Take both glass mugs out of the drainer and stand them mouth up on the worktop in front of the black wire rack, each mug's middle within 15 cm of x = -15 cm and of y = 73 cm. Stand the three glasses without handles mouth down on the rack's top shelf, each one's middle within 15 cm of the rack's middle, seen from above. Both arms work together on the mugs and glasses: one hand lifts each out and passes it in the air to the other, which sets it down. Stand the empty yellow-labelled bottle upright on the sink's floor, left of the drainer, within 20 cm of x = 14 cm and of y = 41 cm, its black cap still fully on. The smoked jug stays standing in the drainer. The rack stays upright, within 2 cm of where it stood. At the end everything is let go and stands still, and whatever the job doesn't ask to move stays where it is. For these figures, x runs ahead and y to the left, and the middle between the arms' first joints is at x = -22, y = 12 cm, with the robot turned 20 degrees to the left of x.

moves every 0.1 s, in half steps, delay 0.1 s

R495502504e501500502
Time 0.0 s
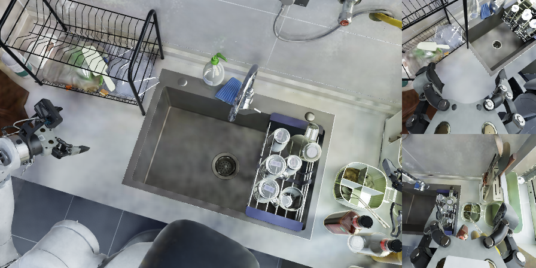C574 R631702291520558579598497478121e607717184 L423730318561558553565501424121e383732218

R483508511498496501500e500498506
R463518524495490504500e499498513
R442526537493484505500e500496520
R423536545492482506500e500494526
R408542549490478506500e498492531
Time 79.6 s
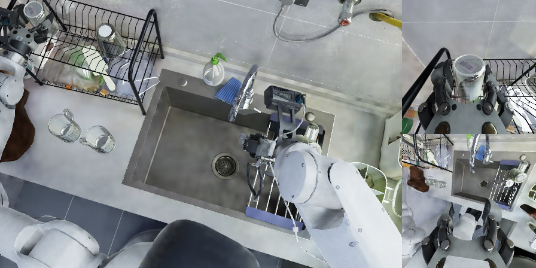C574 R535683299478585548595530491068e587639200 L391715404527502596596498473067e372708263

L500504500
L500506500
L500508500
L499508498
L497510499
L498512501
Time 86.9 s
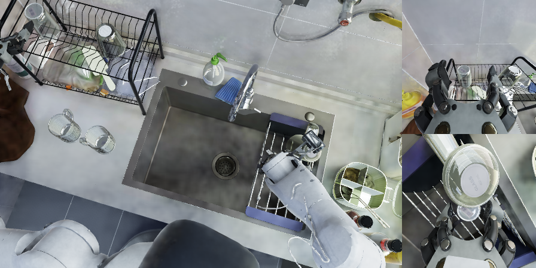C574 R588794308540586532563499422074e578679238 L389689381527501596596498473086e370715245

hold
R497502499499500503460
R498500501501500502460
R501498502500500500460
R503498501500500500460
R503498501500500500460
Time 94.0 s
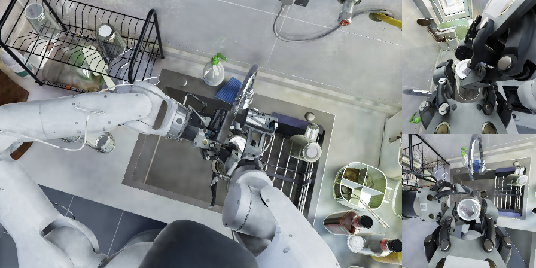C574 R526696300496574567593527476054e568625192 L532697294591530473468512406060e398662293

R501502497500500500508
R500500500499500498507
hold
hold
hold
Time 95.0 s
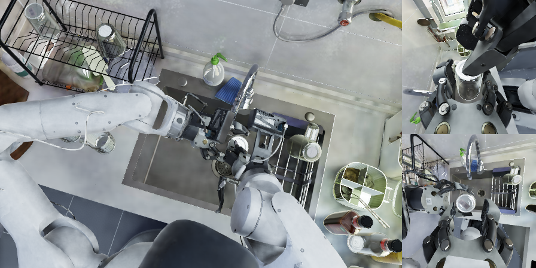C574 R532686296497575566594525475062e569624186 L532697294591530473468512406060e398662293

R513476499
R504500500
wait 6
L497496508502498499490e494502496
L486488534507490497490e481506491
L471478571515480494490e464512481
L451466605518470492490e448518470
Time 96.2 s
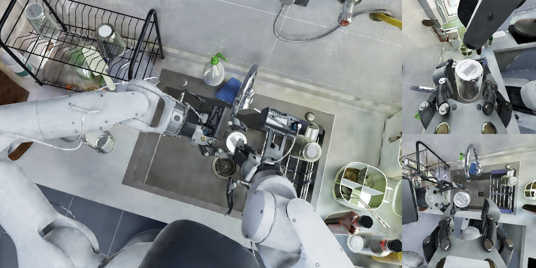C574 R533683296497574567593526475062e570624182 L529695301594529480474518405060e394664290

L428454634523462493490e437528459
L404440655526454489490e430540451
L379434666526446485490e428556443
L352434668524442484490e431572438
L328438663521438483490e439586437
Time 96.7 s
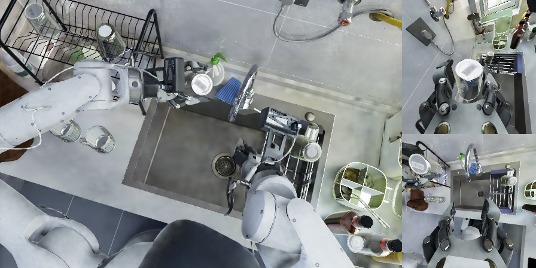C574 R533683296497574567593526475062e570624182 L504681339595520525516539409060e379676279

L307446655516434480490e451600436
L294468639510434476490e465612437
L292488620504438472490e483624444
L299512599499442472490e503628451
L313540583494444470490e520628459
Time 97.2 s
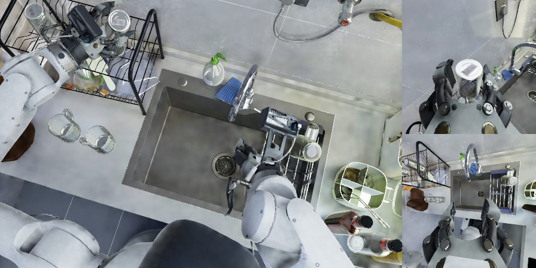C574 R533683296497574567593526475062e570624182 L458674371571502570565538434060e371700266

L339562565489450470490e536622467
L369578549486458471490e548614475
L399586538484466472490e558600484
L428588530484472472490e561586490
L454582524484478476490e560570494
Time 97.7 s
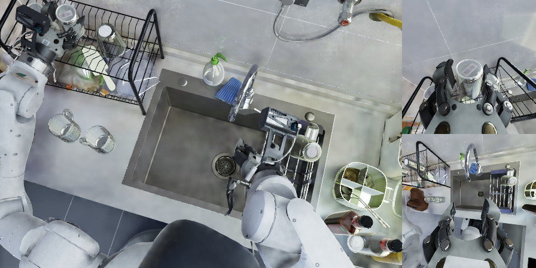C574 R533683296497574567593526475062e570624182 L421694387535498593593510465060e382728258

L476570516486484482490e554554499
L489550511489490485490e541538500
L497532508494494492490e526522500
L499514503e511510500
L501504502
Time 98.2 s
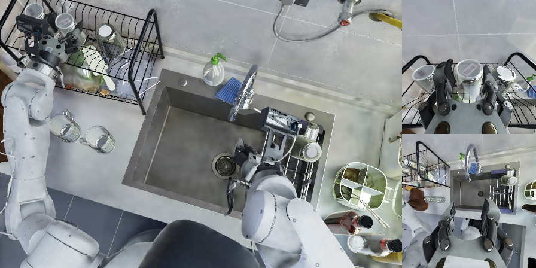C574 R533683296497574567593526475062e570624182 L417705390527503596596498473060e391738258

hold
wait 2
L497522514e503502503
L494560537e511504511
L494576544e512504512
L499550524e508502508
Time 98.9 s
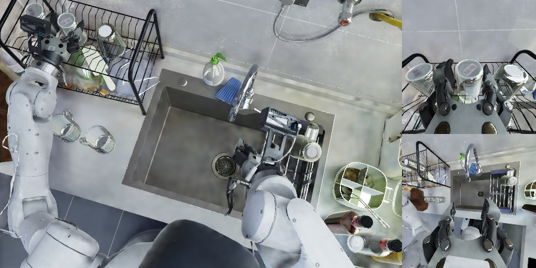C574 R533683296497574567593526475062e570624182 L416711394527502596596499473060e392739259

L502514506
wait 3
L502502499
L502506499
L500508500
L500510500
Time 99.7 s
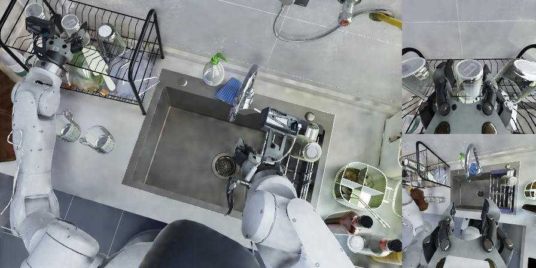C574 R533683296497574567593526475062e570624182 L416716396527502596596498473060e393739259

L498512501
L499514498
L499514498
L500512500
L498512501
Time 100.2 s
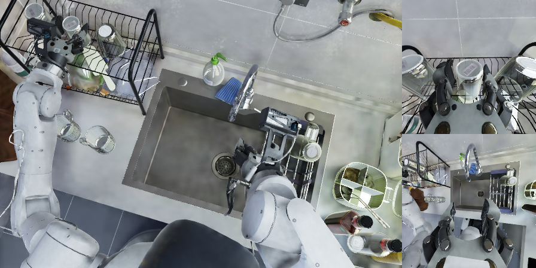C574 R533683296497574567593526475062e570624182 L416717396527502596596498473060e394740259

L498514501
L499514498
L499516498
L499520498
L500500500500500500490
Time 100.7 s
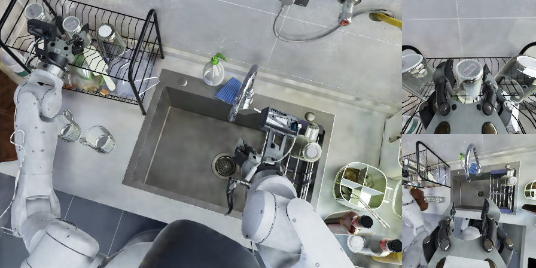C574 R533683296497574567593526475062e570624182 L416718396527501596596498473060e394740259

hold
hold
hold
hold
L500502500500500500522
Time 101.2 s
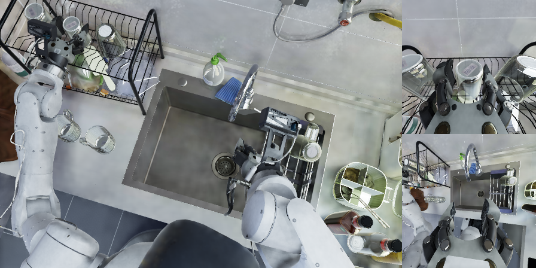C574 R533683296497574567593526475062e570624182 L416718396527501596596498473060e394740259

L500502500500500500522
L500502500500500500519
hold
hold
hold
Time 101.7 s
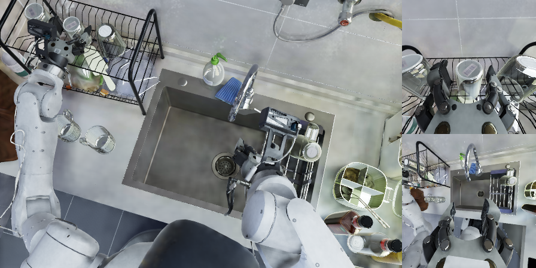C574 R533683296497574567593526475062e570624182 L416718396527501596596498473081e394740259

hold
L497482493
L494462485
L492430464
L493414447
L496412432
L496418424
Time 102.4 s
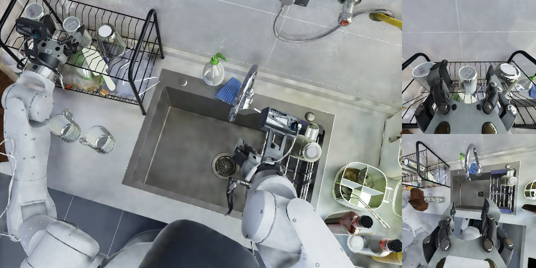C574 R533683296497574567593526475062e570624182 L415703386527501596596498473081e391739255

L498428423
L497430425
L497458458
L498484486
hold
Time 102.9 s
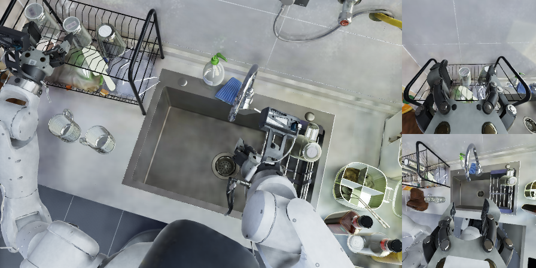C574 R533683296497574567593526475062e570624182 L415690373527501596596499473081e389739251

hold
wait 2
R507500501e502500499
R528504505501502497500e502500495
R557508511504506494500e502500490
R586512514505508491500e505502485
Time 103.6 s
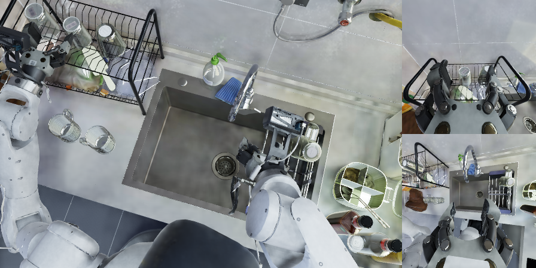C574 R539683297500574568593524474062e571625181 L415690373527501596596498473081e389739251

R613518511505510487500e505502481
R636524504505514485500e505502476
R650530491504514483500e505502472
R662534478502514484500e508504468
R668542460500514485500e509506466
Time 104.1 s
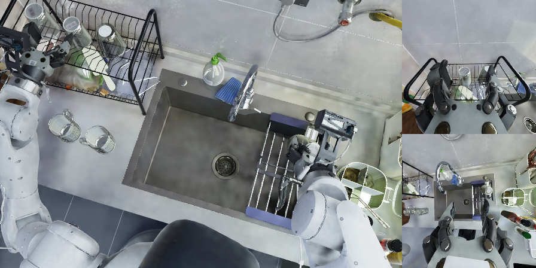C574 R569688298514570570593514467062e572625177 L415690373527501596596498473081e389739251

R668548445496512486500e509506464
R660558426493512488500e509508464
R652564412491512489500e508508462
R633570399489510494500e508510462
R617574390488508498500e505510461
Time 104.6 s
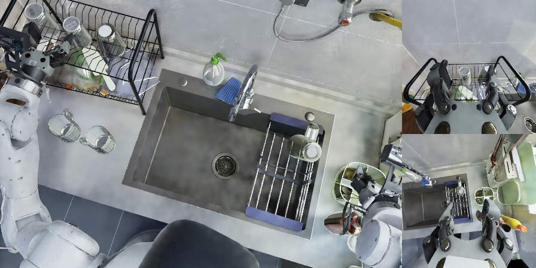C574 R612704279529571564591500458062e574627167 L415690373527501596596498473081e389739251

R597576385489506500500e506510463
R575578384488506503500e505510465
R554576391487504505500e504512468
R536570400490502508500e505510472
R524562412493502509500e503510475
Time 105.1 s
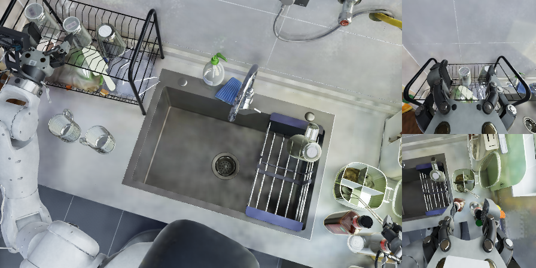C574 R630722252529578555590497456062e575629159 L415690373527501596596498473081e389739251

R513550427492502508500e502508480
R506536448494502507500e502506484
R500522470e501504491
R499510487e500502496
hold
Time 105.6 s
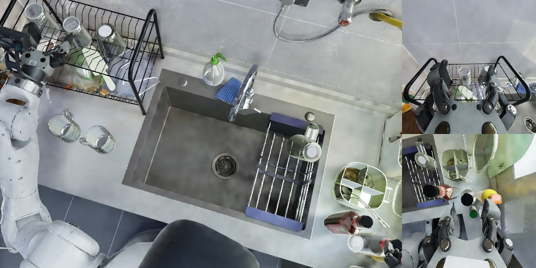C574 R632731240526582552589499455062e576631156 L415690373527501596596498473081e389739251

hold
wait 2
R499512507
R500524511
R500538515
R501540517
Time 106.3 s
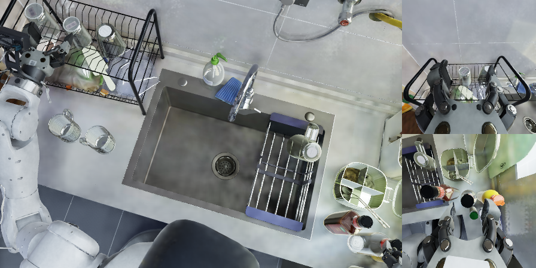C574 R632735242527581552589499455062e579632157 L415690373527501596596498473081e389739251

R501528513
R502522510
R506522510
R504524509
R504520509
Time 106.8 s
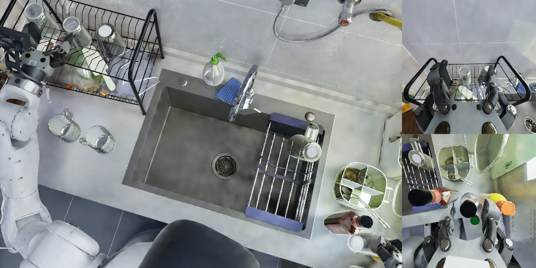C574 R633741244526581552589500455062e584635161 L415690373527501596596498473081e389739251

R503514507
R503512507
R503512507
R503514507
R502512506
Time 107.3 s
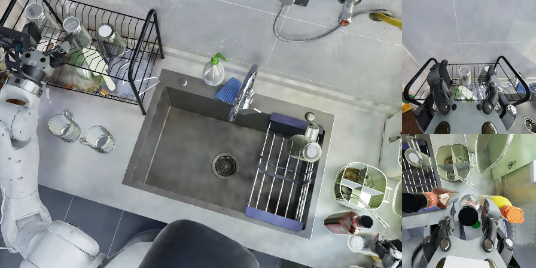C574 R633745246526581552590500455062e587637163 L415690373527501596596498473081e389739251

R502506504
hold
R503498503
hold
hold
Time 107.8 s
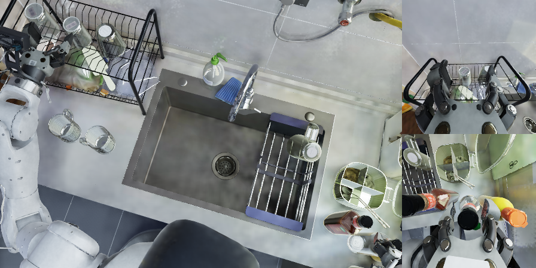C574 R633745246526581552590500455062e588637163 L415690373527501596596498473081e389739251

hold
hold
R500500500500500500460
R500500500500500500460
R500500500500500500460
R500500500500498500467
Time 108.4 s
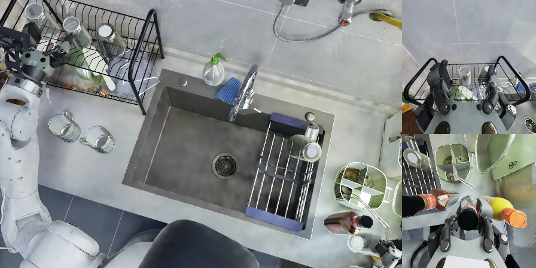C574 R634745246526581552590500455033e588637163 L415690373527501596596498473081e389739251

R500500500500498500468
R500500500500500500468
R493488494
R487476490
R472440479
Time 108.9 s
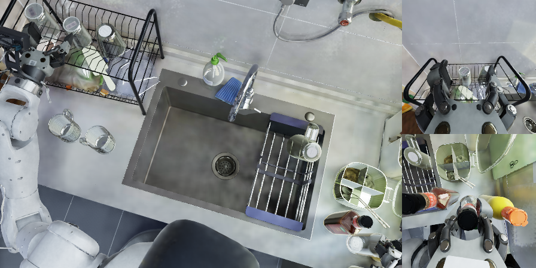C574 R632744245525582552590500456033e584635161 L415690373527501596596498473081e389739251

R458410472
R452392468
R454390467
R448396474502498495490
R441400479502494495490
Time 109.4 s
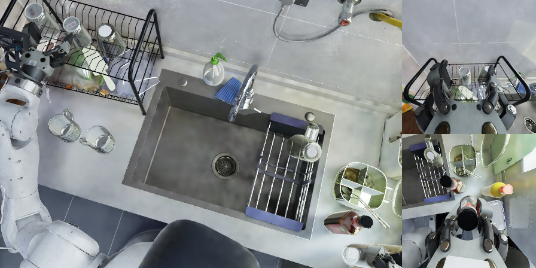C574 R619722237524582551590501456033e565628150 L415690373527501596596498473081e389739251

R436434503503488497490
R438468524503484497490
R431490533499480498490
R458492520499488498490
R463500524501488497490
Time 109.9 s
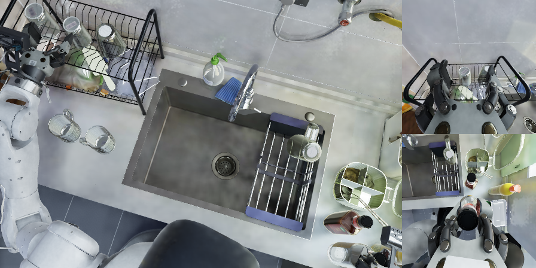C574 R604714241519582554594500467033e555627145 L415690373527501596596498473081e389739251

R451510533502484499490
R435516542500478500490
R458510529500486500490
R460510528500486500490
R450512536500484500490
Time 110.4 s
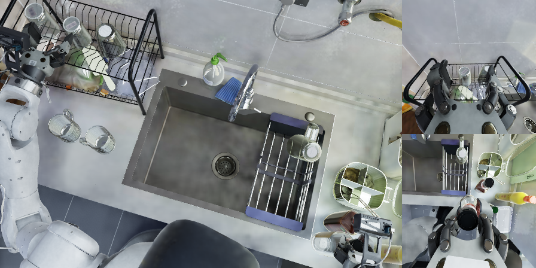C574 R594716248513582556598499478033e556626148 L415690373527501596596498473081e389739251

R435516542500480500490
R458510529500486500490
R458510529501486502490
R448512537501482502490
R438514543500478500490
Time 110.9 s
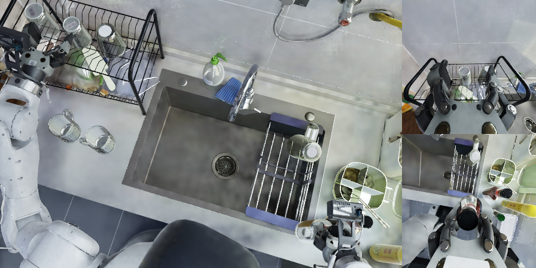C574 R580719257504582558600500494033e560625154 L415690373527501596596498473081e389739251

R460510528500486500490
R460508530502486499490
R450512536502484499490
R438514543500480500490
R460510528500486500490
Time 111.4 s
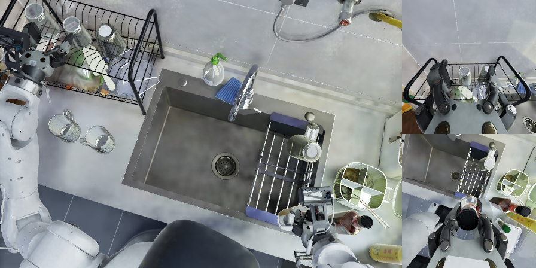C574 R567723265495582558600500508033e564623164 L415690373527501596596498473081e389739251

R460510530500486500490
R450512536500482500490
R438514543500480500490
R460510528500486500490
R460510528499486498490
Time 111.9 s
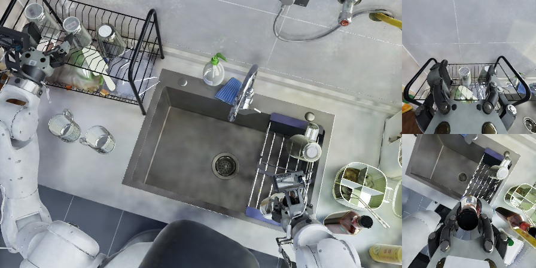C574 R556726273488582556598500521032e566623175 L415690373527501596596498473081e389739251

R448512537501482497490
R436514544502480499490
R459512526500486500490
R460512528500486500490
R448512537500482500490
